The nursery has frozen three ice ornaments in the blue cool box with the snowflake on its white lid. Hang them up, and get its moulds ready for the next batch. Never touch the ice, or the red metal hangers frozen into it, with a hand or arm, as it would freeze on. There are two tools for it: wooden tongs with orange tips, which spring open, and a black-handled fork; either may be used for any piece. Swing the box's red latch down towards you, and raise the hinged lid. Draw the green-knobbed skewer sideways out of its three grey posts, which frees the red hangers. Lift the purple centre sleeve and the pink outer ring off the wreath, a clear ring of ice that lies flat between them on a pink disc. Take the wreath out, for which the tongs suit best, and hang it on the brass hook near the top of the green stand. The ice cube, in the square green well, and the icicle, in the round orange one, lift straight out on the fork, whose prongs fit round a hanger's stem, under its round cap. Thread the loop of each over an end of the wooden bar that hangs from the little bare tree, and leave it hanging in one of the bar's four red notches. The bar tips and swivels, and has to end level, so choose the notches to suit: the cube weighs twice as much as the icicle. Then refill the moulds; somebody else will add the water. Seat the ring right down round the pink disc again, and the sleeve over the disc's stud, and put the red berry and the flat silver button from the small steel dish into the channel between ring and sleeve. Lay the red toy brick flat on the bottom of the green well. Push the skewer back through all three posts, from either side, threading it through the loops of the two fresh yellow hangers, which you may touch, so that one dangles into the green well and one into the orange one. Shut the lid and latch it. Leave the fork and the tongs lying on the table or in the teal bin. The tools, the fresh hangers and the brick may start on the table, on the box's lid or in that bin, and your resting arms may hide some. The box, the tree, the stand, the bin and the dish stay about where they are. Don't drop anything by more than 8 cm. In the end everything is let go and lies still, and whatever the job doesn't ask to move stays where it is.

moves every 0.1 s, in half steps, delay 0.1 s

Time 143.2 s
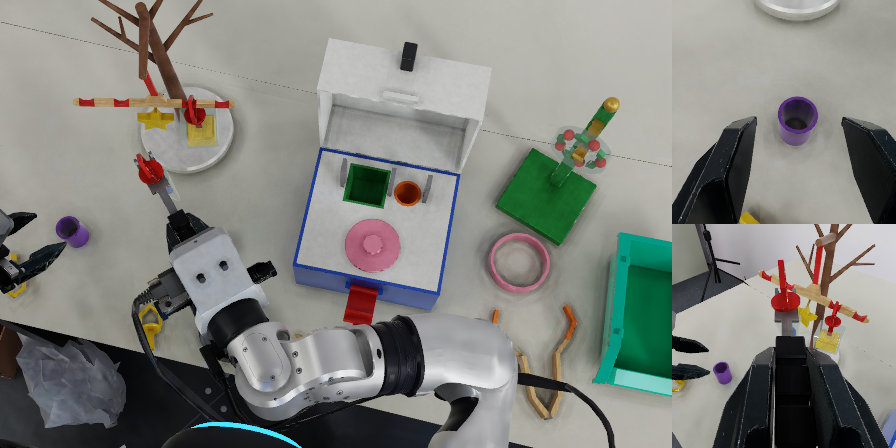C572 R463670304449524582585503552016e529673273 L416718317554558561576499435049e408667255

R432504525
R437504522e433504501
R436506525498502498490e432508497
R435504531
R441504534
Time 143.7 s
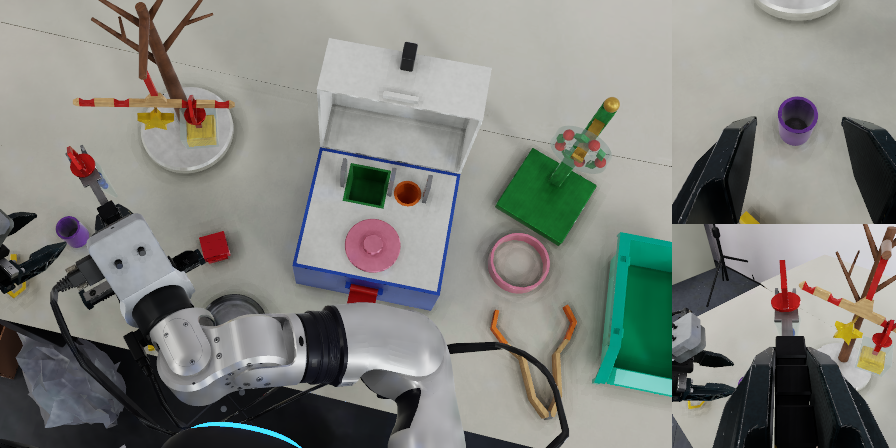C572 R446671307447526581584503554016e514672274 L416718317554558561576499435049e408667255

R447512543501502496490
R451524554
R461526552
R480528553501502496490
R495526550501500496490
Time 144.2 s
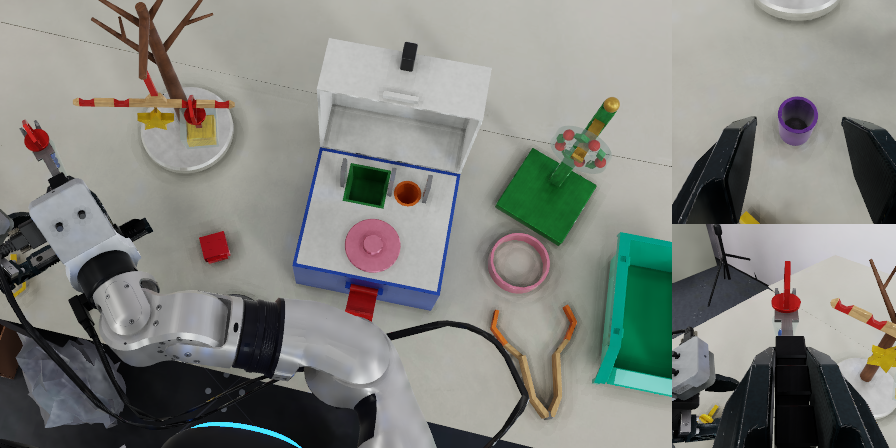C572 R435674316447527581584503554016e503670272 L416718317554558561576499435049e408667255

R501520536
R501516528
R501514524503498495490
R503514526503498495490
R503510518503498495490
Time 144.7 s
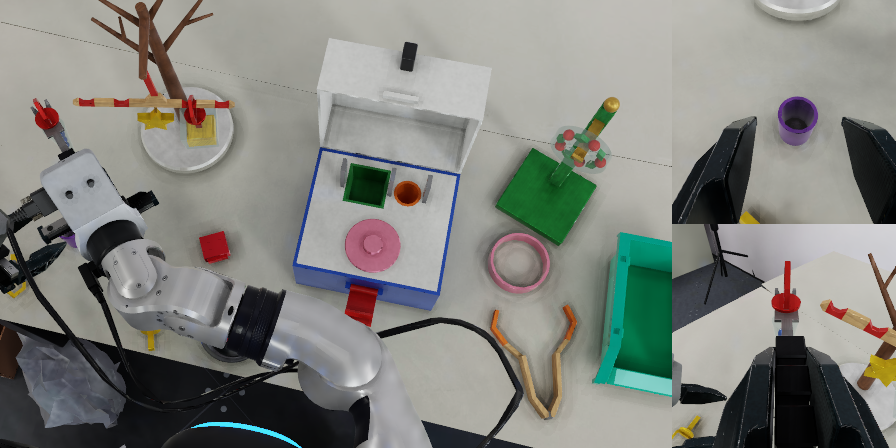C572 R435678324447528580584502554016e502670271 L416718317554558561576499435049e408667255

R500508512
R500508512
R503508516
R503508514
R501508514503498495490
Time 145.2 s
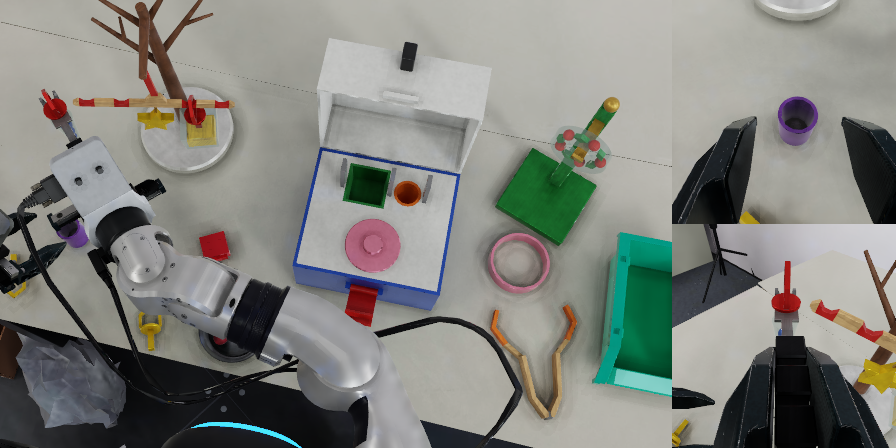C572 R436680327447528580584502555016e501670271 L416718317554558561576499435049e408667255

R500506510505500495490
R499504504
hold
hold
hold
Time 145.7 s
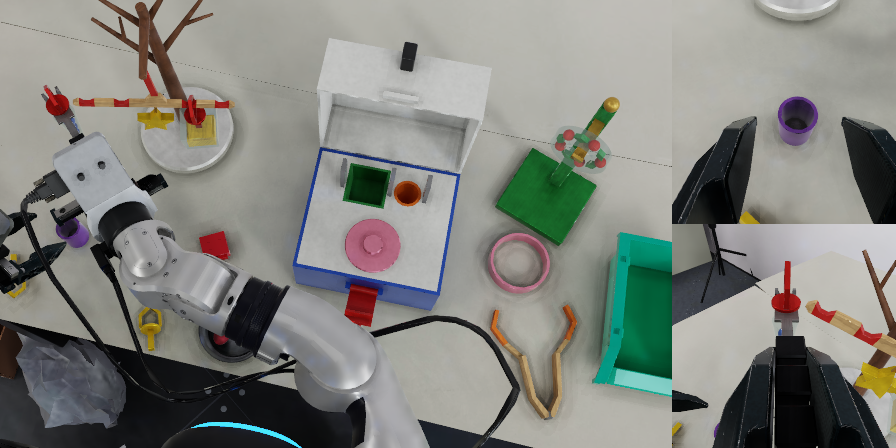C572 R436681328447528580584501555016e501670271 L416718317554558561576499435049e408667255

R506506499502506498490
R514510497502512498490
R522512498502512498490
R528512499502510498490
R531514502502506498490
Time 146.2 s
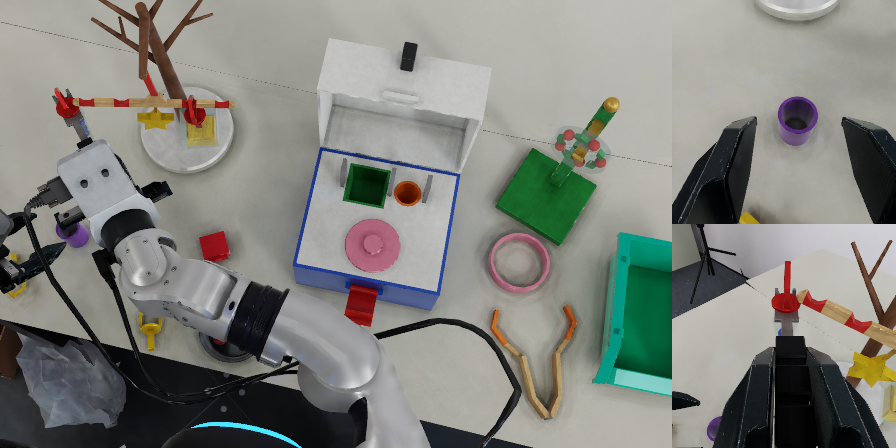C572 R439683328453528584587499549016e502672271 L416718317554558561576499435049e408667255

R524518497
R514524497
R506528497
R502526500
R500524498
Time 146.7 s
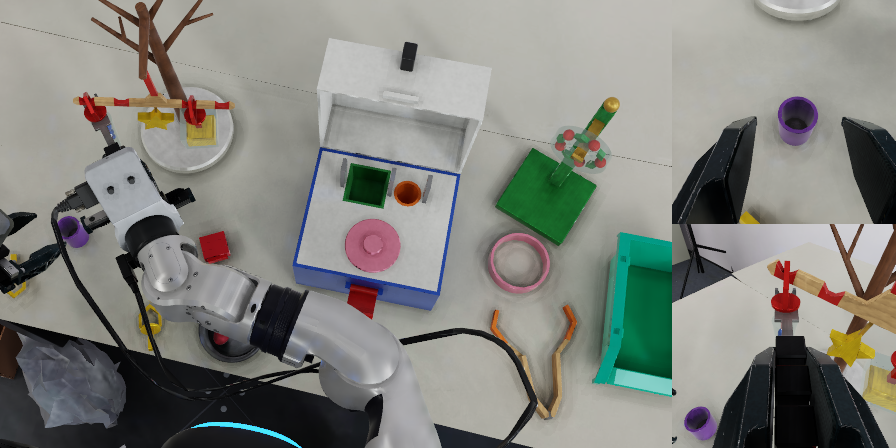C572 R443687328454528585588498548016e506675272 L416718317554558561576499435049e408667255

R500522498
R500516498
R498516498
R498518498
R500522498
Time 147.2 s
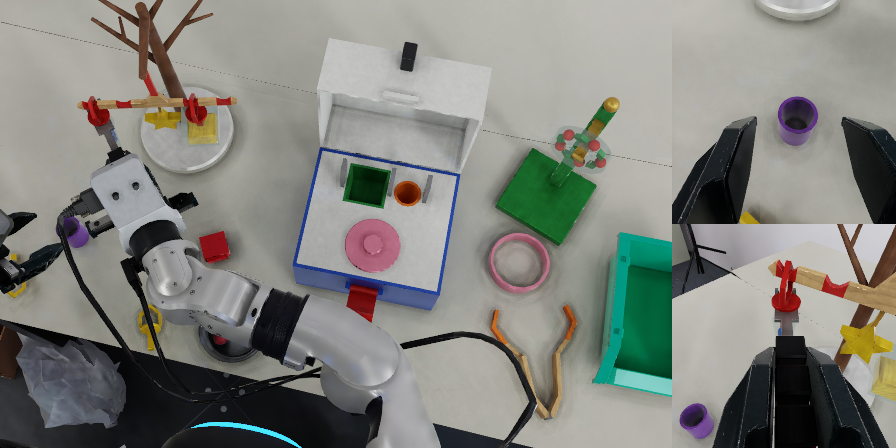C572 R443690328454527585588498548016e506677272 L416718317554558561576499435049e408667255

R500520498
R500514498
R498510498
R500508498
R500506498
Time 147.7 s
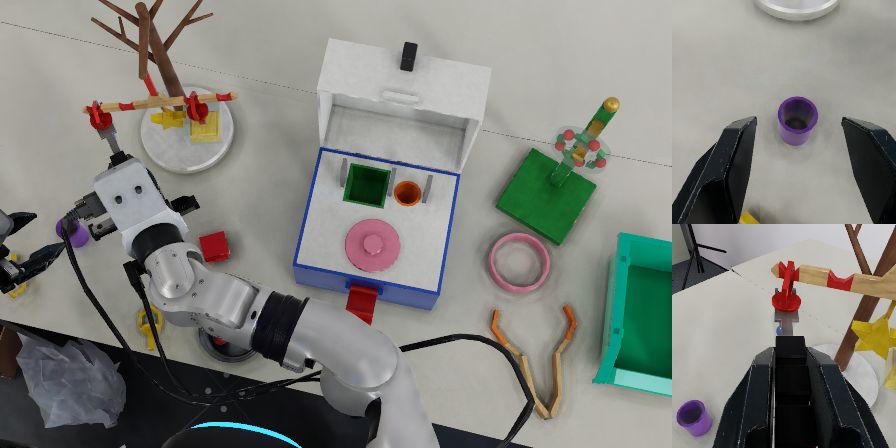C572 R443692328454527585588498548016e506678271 L416718317554558561576499435049e408667255

R500506498
R500506498
R500506498
R500504498
hold
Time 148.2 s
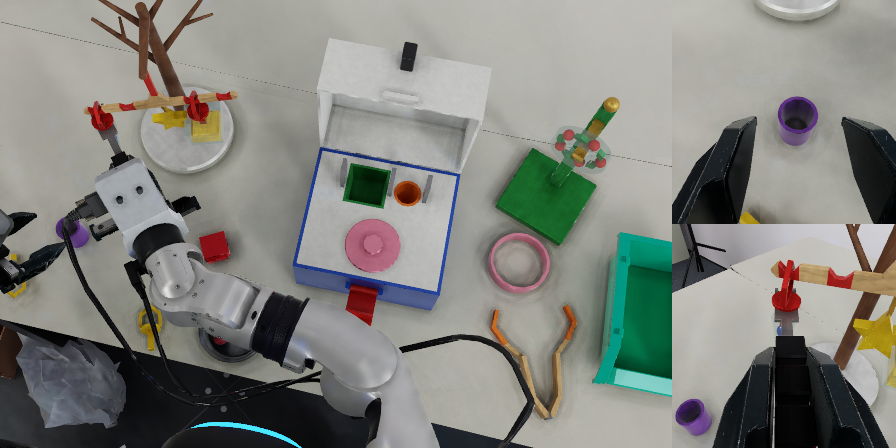C572 R443693328454528585588498548016e506678271 L416718317554558561576499435049e408667255

hold
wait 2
R497500496500508500490
R495500493500514500490
R495500493500522500490
R496496491500524502490
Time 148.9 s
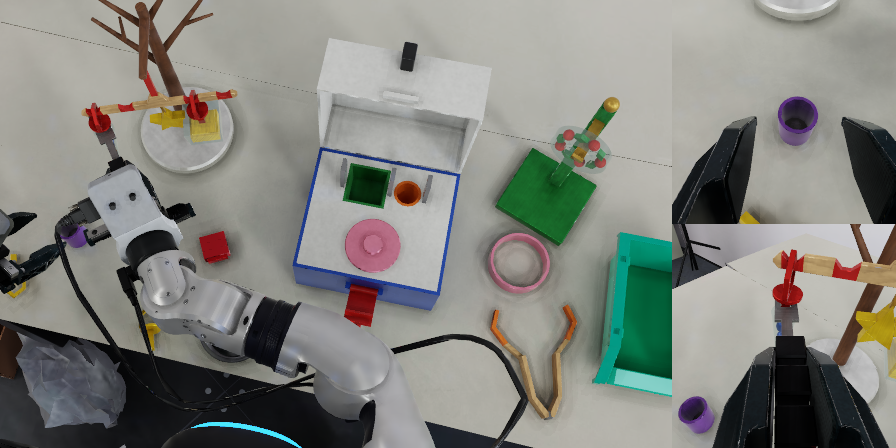C572 R442694327458528586589497545016e504679270 L416718317554558561576499435049e408667255

R511494482500520502490 L516490501500508500500
R516492464502512502490 L531482502502516498500
R520494453 L555480502503526495500
R520500447 L569482501505532495500
R539504450503496504490 L577494497503536493500
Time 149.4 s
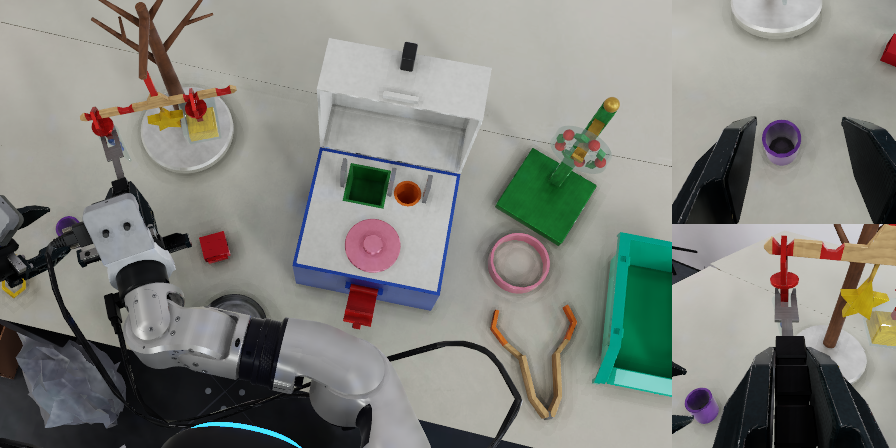C572 R445693320468528590594498534016e505682269 L422715318561555557569499428049e408667256

R554508453505494505490 L578506493501536494500
R549504460505492505490 L562510492501528496500
R547498460507494507490 L555512491501526496500
R554496461507496507490 L561514488503526495500
R568498464507498507490 L565516487505528495500
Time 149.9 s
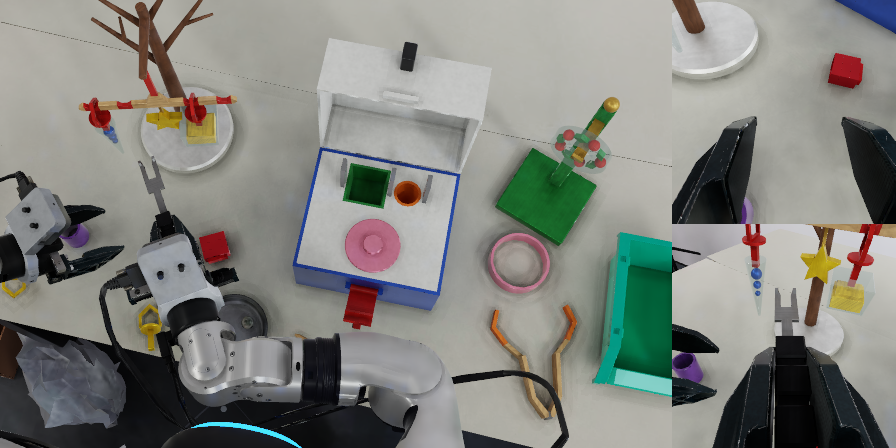C572 R457696312465525590593498536016e519688269 L437717317575552542551496414049e410671259

R546494473505498505490e549526480 L547512491504520497500
R544494473505500505490e546526475 L545514491504520497500
R554490475507502507490 L549518491504520497500
R573488476509506506490 L557522489504524497500
R549488480505504507490 L541514492502518500500
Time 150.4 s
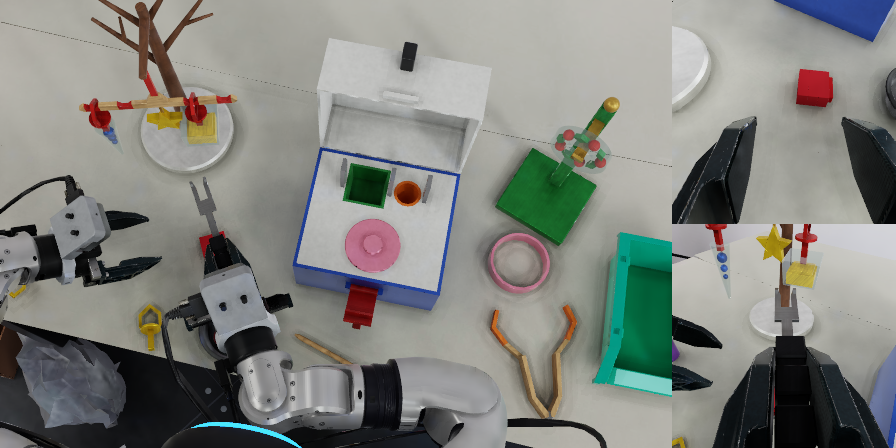C572 R474697306468521592594499533016e534692263 L449721314583548529535497406049e412676262

R547490479505504505490 L531510494502514500500
R559494478505506505490 L527510495502510500500
R577496477505510505490e561512445 L531512494504512497500
R549492480505506505490e540514456 L524508497504510497500
R550486484507508505490 L516502499502506500500
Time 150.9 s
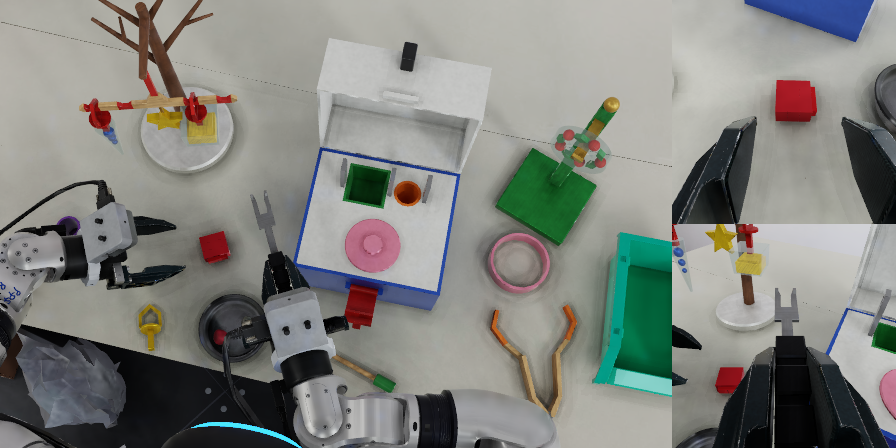C572 R487698302473519594596500528016e545693256 L454724313585548524528498404049e414679264

R560486486507510505490 L508498500
R578492483505514505490 L508498498
R550488486505508507490 L506498501
R550490484507510507490 L506496499
R560492482505512507490 L506498499
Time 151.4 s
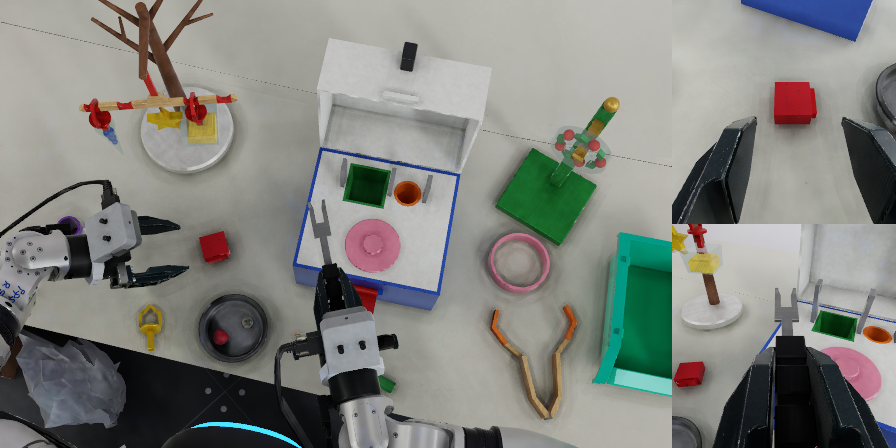C572 R500697299480516597598500520016e555691245 L455724313585548523527498404049e415679265

R578496481505516505490 L504498499
R550490486505510505490
R550494486505512505490
R560498484503514506490
R580504481503520504490
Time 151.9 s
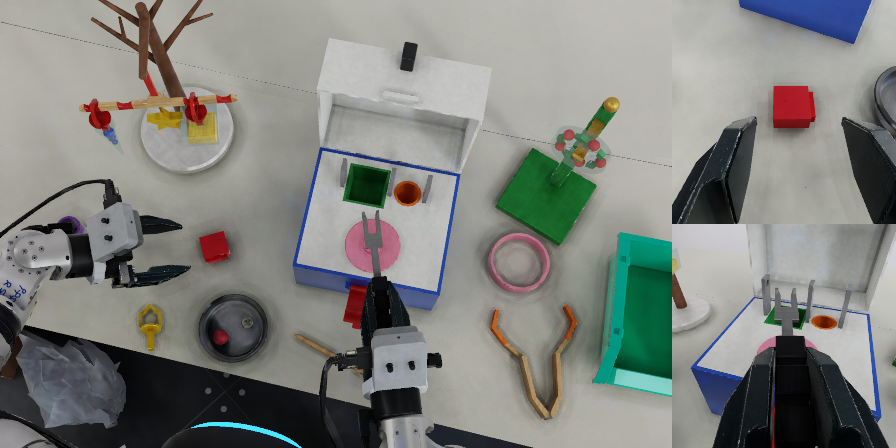C572 R514698295491514599600502509016e561686235 L456724313585548522526498404049e415679265

R555498487505512505490
R553506488503514504490
R562514484500516502490
R577524479498520500490
R554514485500514502490
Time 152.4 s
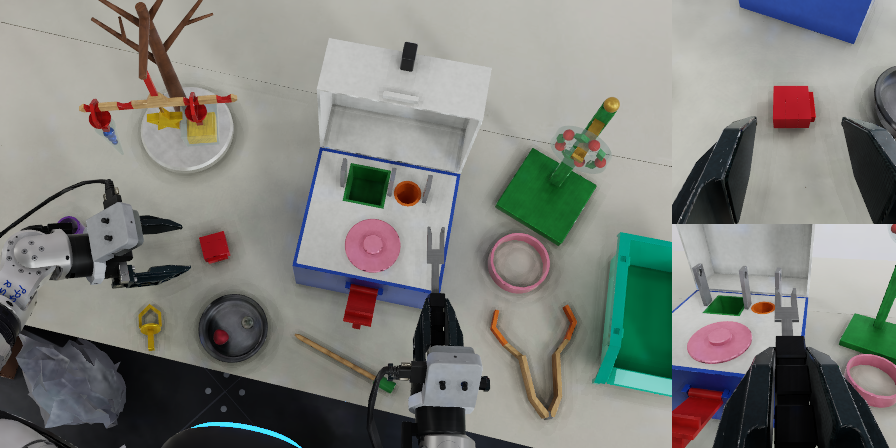C572 R529701291504514599600502496016e564679227 L456724313585548522526498404049e415679265

R542528484498512502490
R541548480492512500490
R550566472487512498490
R533546479489508498490
R511552482489502498490
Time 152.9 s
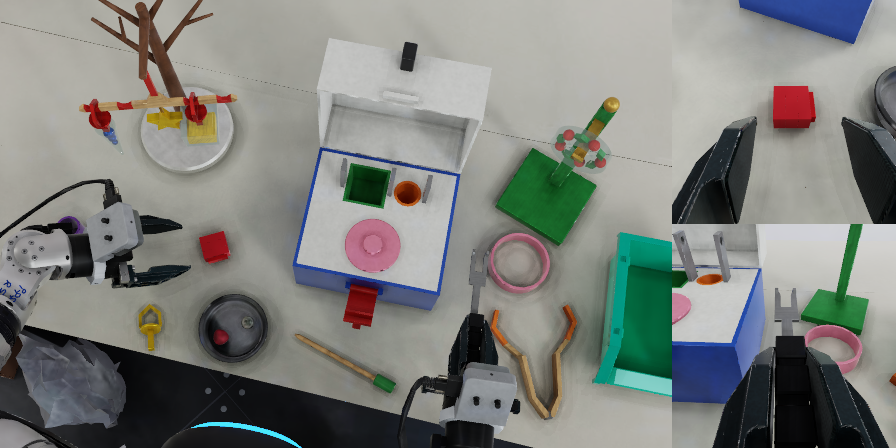C572 R540709288513518598599502486016e564678223 L456724313585548522526498404049e415679265

R493564483485496499490e489534484
R488574480483496497490e486536482
R495550487487496494490
R497538493493496495490
R498540490493498497490
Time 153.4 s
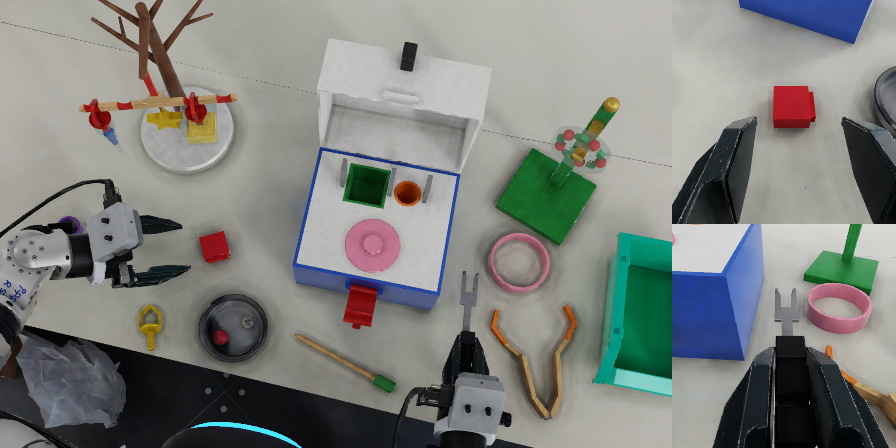C572 R538720285512525596599500488016e562684220 L456724313585548522526498404049e415679265

R498542490493500497490
R500536490493500497490
R500528490
R500524490
R500524490
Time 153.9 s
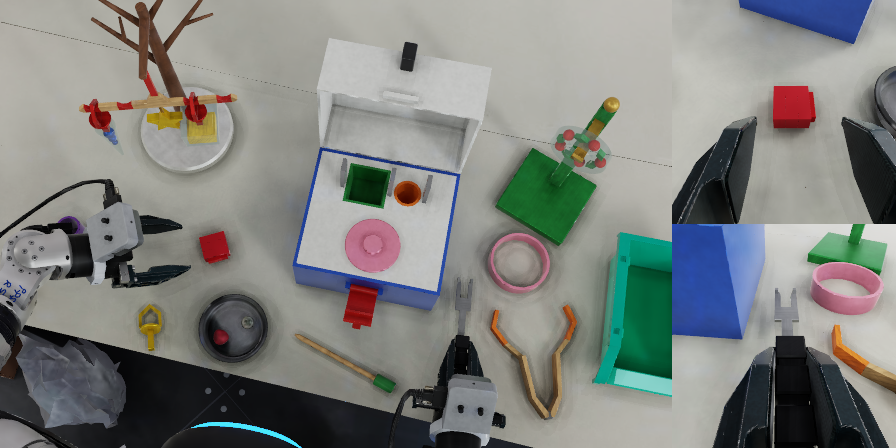C572 R538726285512527596599499488016e560688220 L456724313585548522526498404049e415679265

R500524490
R502526489
R502522489
R502516489
R500510490
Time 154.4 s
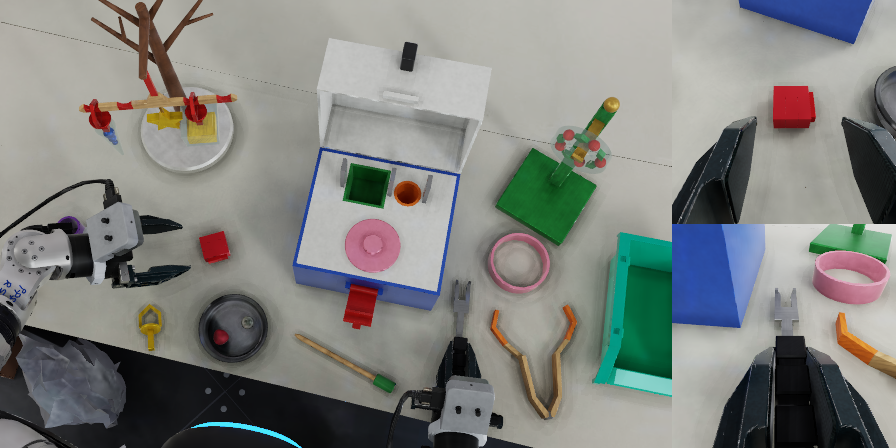C572 R538729285512526596599498488016e559690220 L456724313585548522526498404049e415679265

R500510490496498501517
R500510490496498501517
R500510488496500501513
R502508489
R501504494
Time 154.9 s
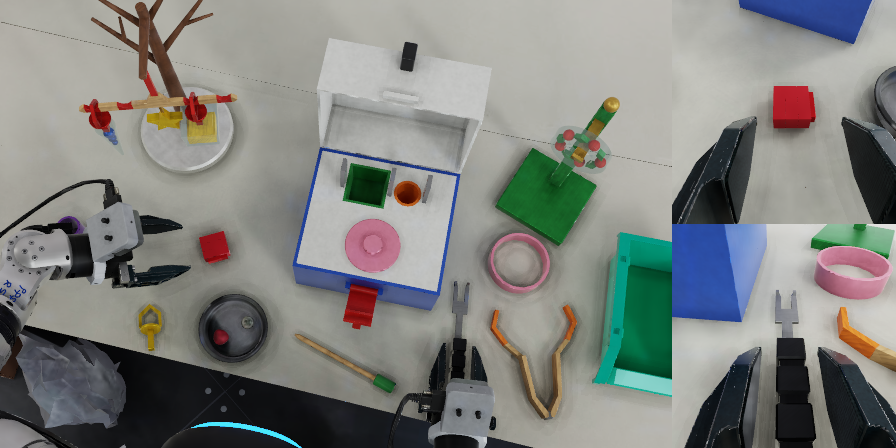C572 R538730284511527596599499489031e559690220 L456724313585548522526498404049e415679265

hold
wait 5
R498482492 L513514504
R498466488 L522524506502498500500
R496468489 L518526507
R494472491 L511522506
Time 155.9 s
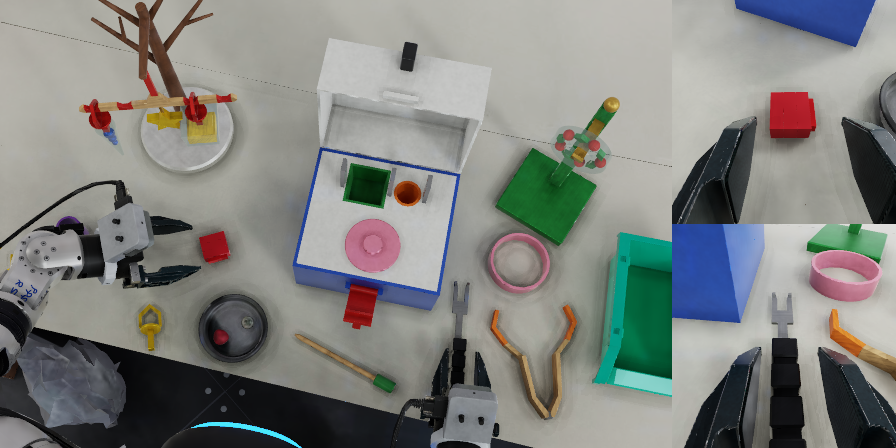C572 R538727282511528595599498489031e561688219 L459726314586547522526498404049e416681266

R496474491 L511520504
R496476491 L511516502
R497480493 L507512503500498500500
R497488496 L504508501
R498494500 L506508501
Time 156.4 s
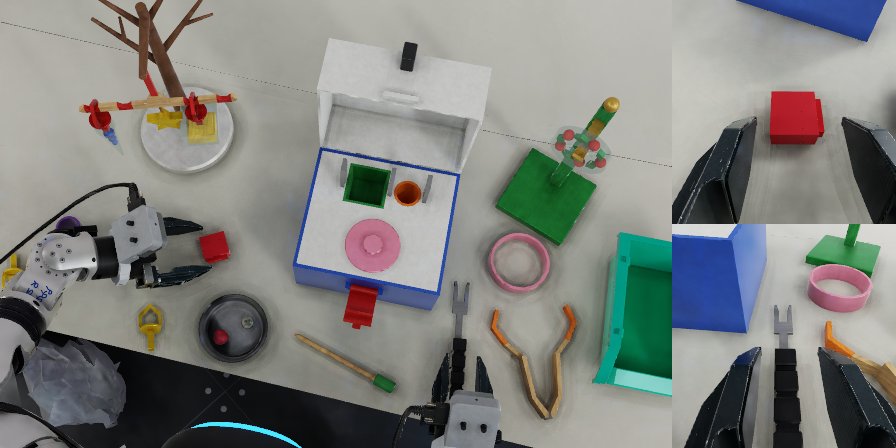C572 R537722280511528595599499489031e562684218 L461729315585547524527499404049e418684267

L508512500
L510514500
L511514502
L506508501
L502504500
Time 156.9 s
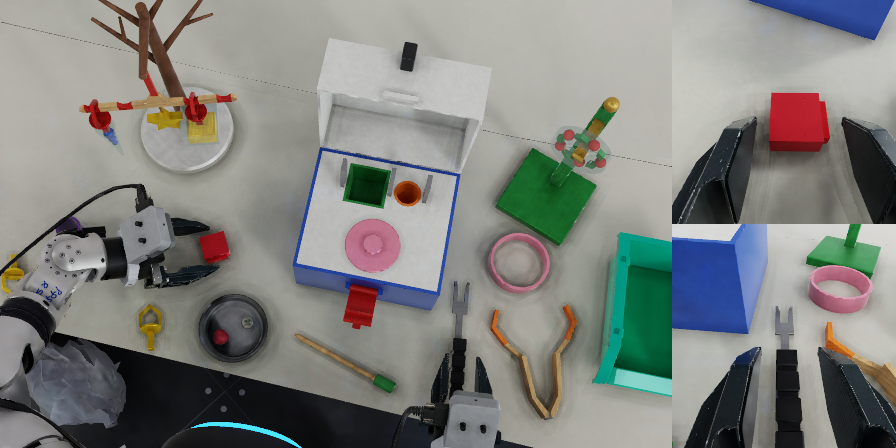C572 R537722280511528595599499489031e562683218 L463731315585547524528498404049e420686267

L500502498500500502460
L498502500500500502460
L498502498500502502465
L498502498500502502468
L500502498500500500468
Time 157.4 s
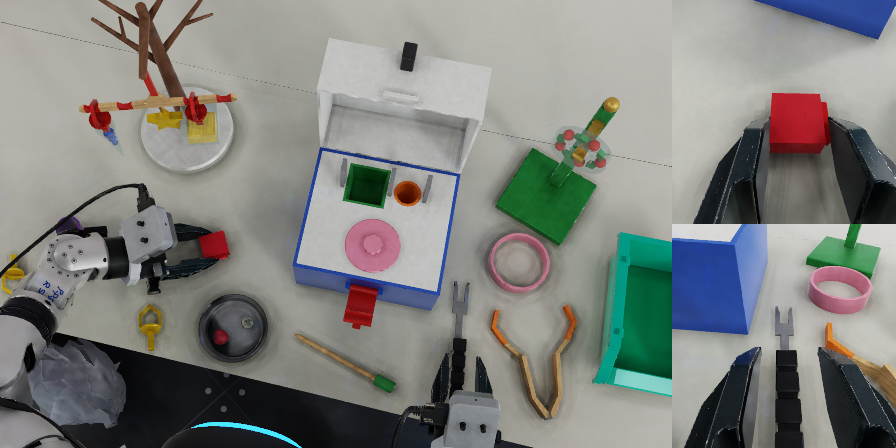C572 R537722280511528595599499489032e562683218 L463732316585547525528499404032e420685268

L500502498500500500468
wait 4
L500478500
L500454500
L510430498500492500490
L522418500499480496490
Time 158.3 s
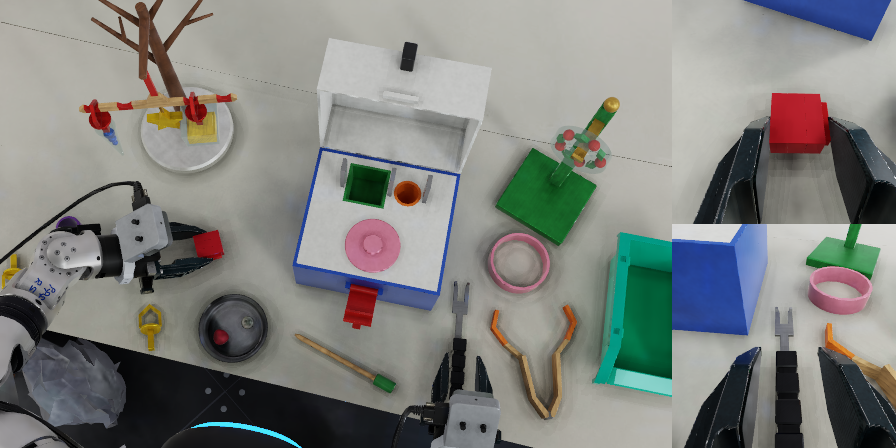C572 R537721280511528595599499489032e562683218 L462728315583549525528500404032e417681266

L538410497499468494490
L551408498501462494490
L562412496501458496490
L571416497501456496490
L576432491501460496490
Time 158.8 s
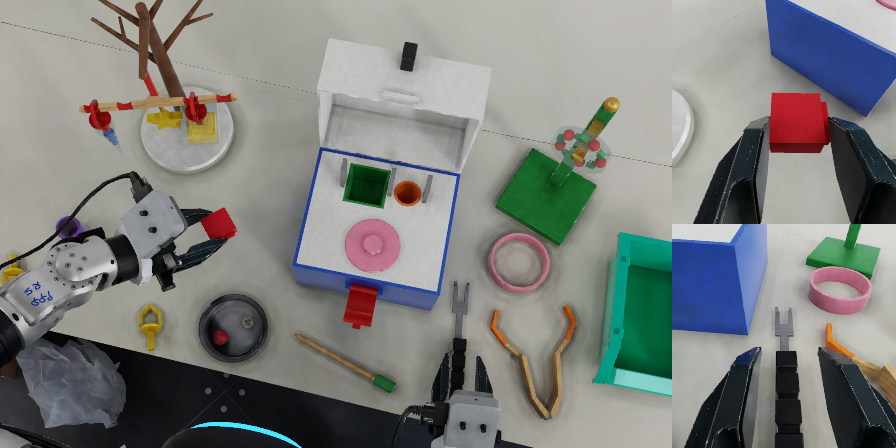C572 R537721280511528595599499489032e562683218 L469710316573549548554502416032e412669263

L575446490499462496490
L559462491500470498490
L562476492500470498490
L566486495500466500490
L562488494500472498490
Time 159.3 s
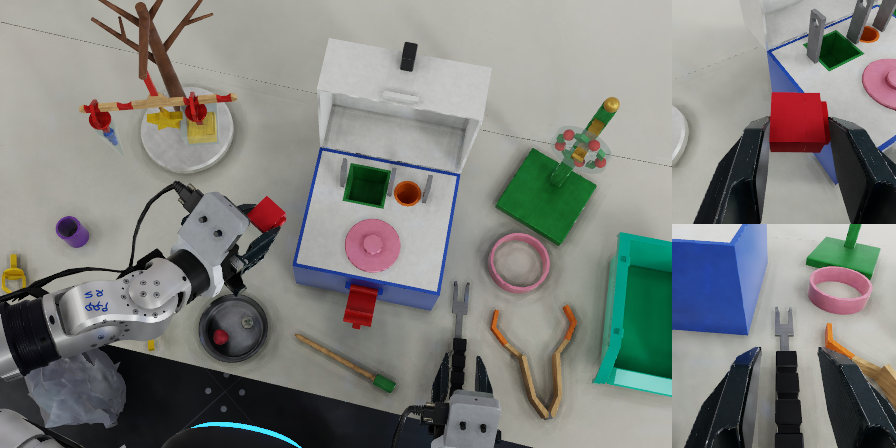C572 R537721280511528595599499489032e562683218 L485700315558547566575501433032e417671269

L555502502500468502490e576556546
L557508509500466502490e587560540
L555504512502470498490
L533502524504470501490
L528502521502476500490
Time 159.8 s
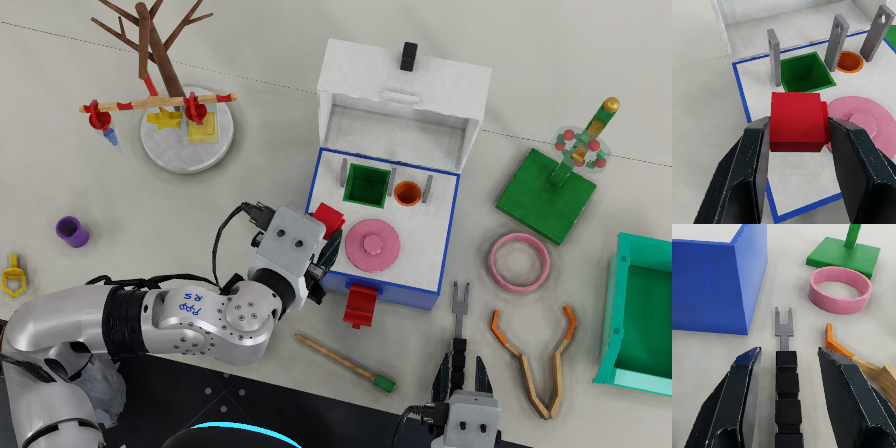C572 R537721280511528595599499489032e562683218 L499703314543549576587500451032e434683280

L528500521504480499490
L522498518504484499490
L521496514506488497490
L514492510506492497490
L514490510506494497490
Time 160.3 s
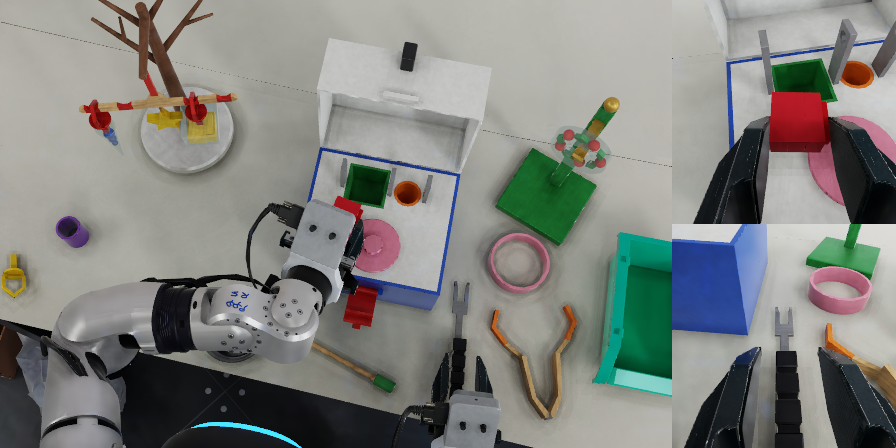C572 R537721280511528595599499489032e562683218 L504705317532549581593501463032e444686281

L516490509504494497490
L520490510504492497490
L520490510504492497490
L516490509504494497490
L511488506
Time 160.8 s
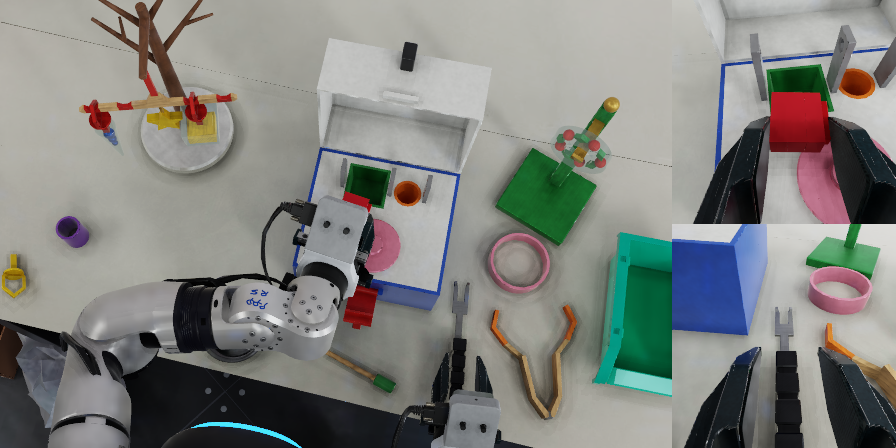C572 R537721280511528595599499489032e562683218 L506706319527550582595501468032e449687281

L509486502
L508486500506502497490
L510484500506502497490
L510484498506502497490
L508488498
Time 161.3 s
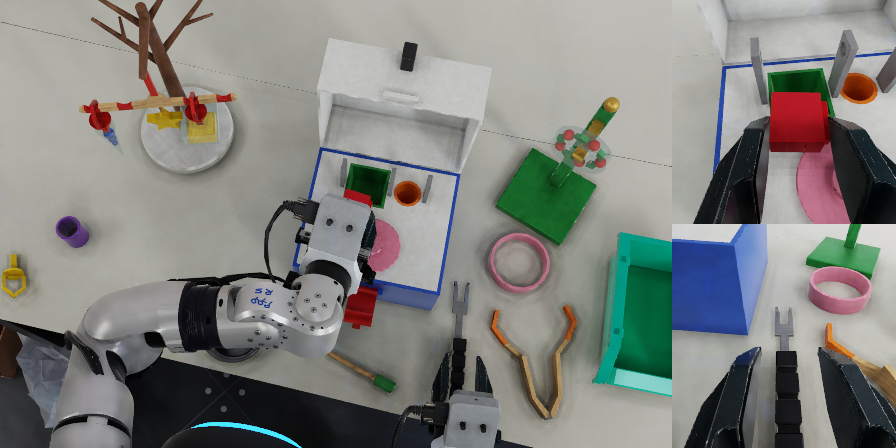C572 R537721280511528595599499489032e562683218 L507706320526549583595501470032e450687282

L504492499
L502496500
hold
hold
hold
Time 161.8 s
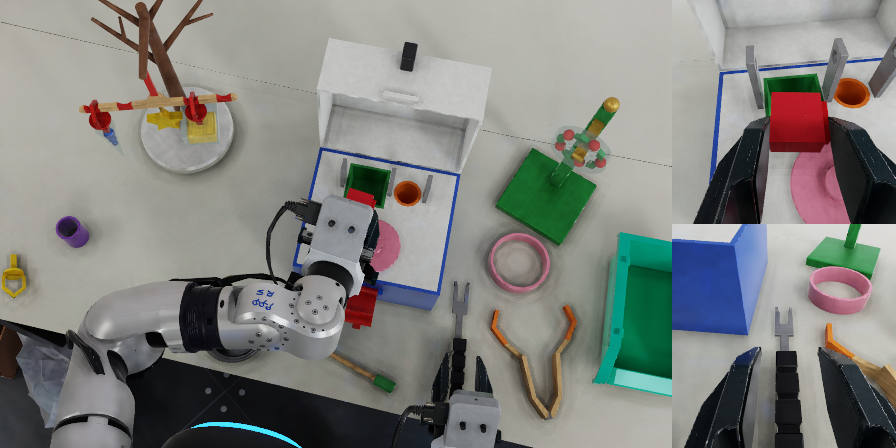C572 R537721280511528595599499489032e562683218 L507705320527548584595501469032e450687282

hold
L505506513502496498490
L507512527503492495490
L507516535502492498490
L506516533502494500490
L504516532500494502490
L505514527
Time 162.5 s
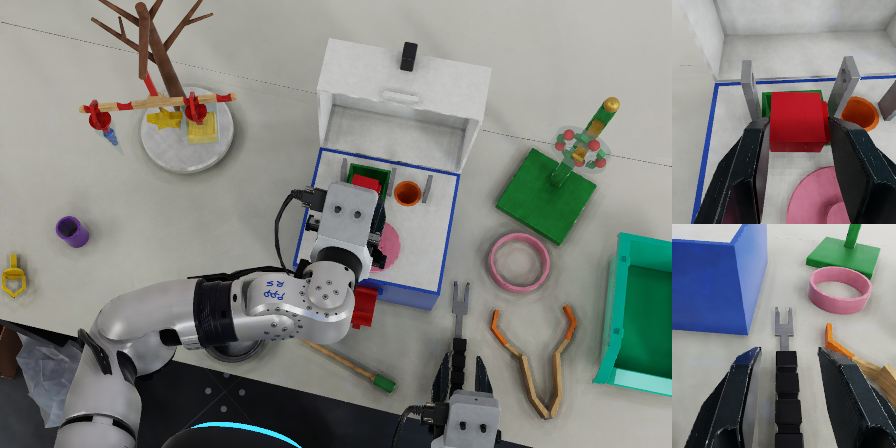C572 R537721280511528595599499489032e562683218 L509707325524546586596499473032e453687281

L502512520
L500514510
L499518504
L500518502
L500520500
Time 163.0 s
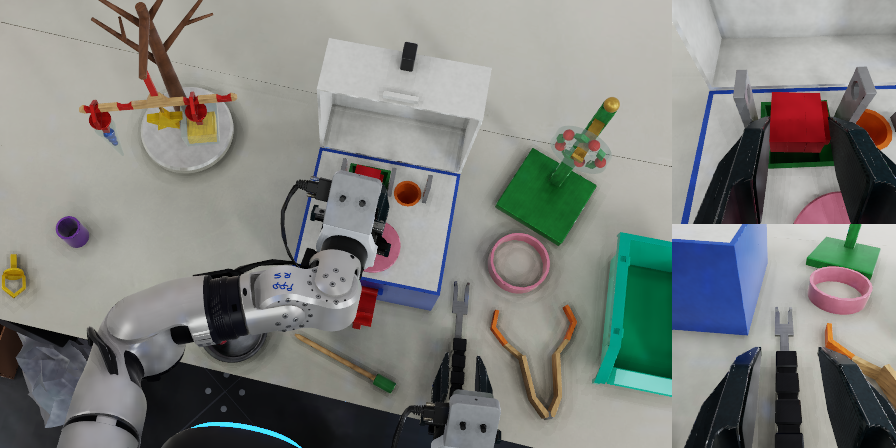C572 R537721280511528595599499489032e562683218 L510709328523546586597499475032e455687281

L498520500
L498522500
L498516498
L498510498
L500508498
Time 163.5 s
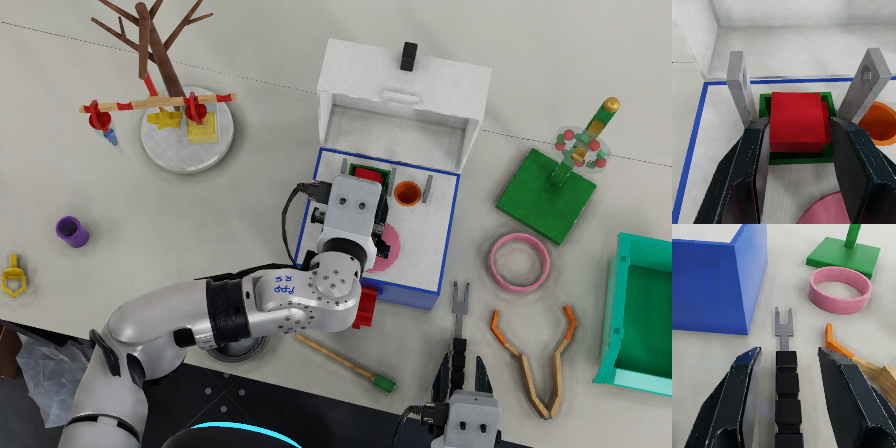C572 R537721280511528595599499489032e562683218 L510711329523546586597499475032e455688281

L500508498
L500508498
L500506498
hold
hold
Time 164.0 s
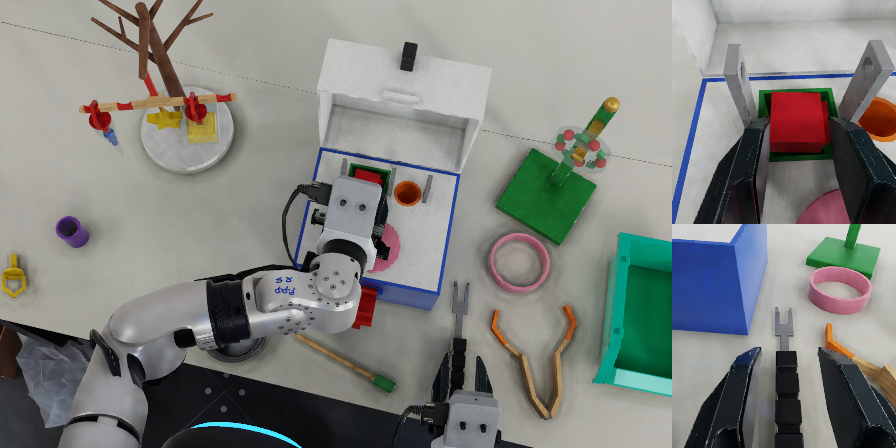C572 R537721280511528595599499489032e562683218 L510712328523546586597500475032e455688280

hold
hold
L500500500500498500514
L500500500500498500507
hold
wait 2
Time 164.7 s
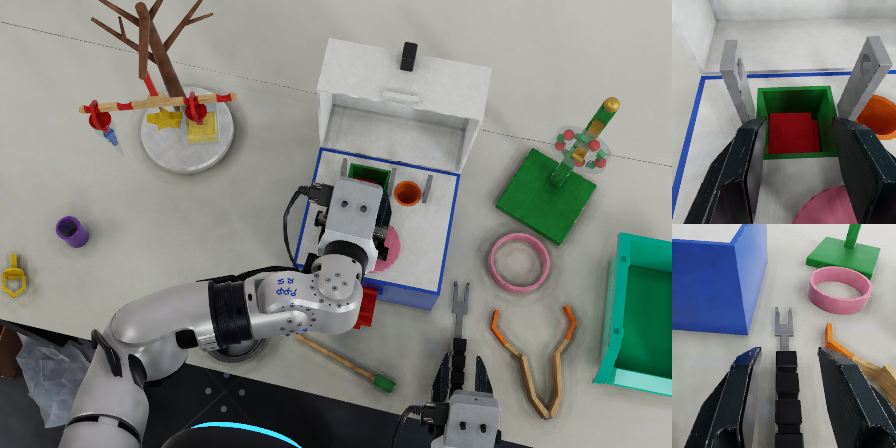C572 R537721280511528595599499489032e562683218 L510712328522546586597500475037e455688280

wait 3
L495482487
L491464473
L476452460500504498500
L465450454497510496500
L447462459497516494500
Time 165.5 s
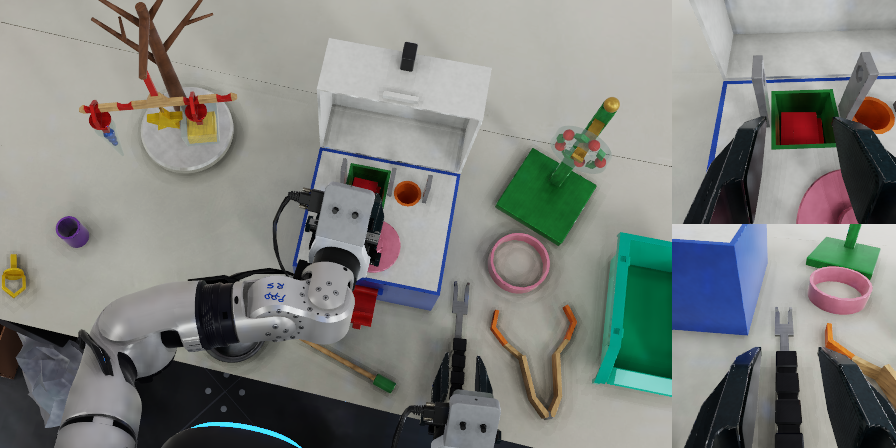C572 R537721280511528595599499489032e562683218 L506706325522544587597500475038e451687281

L440476465497522493500
L434482472497526493500
L467486476497520493500
L466488482495520495500
L453494487493524497500
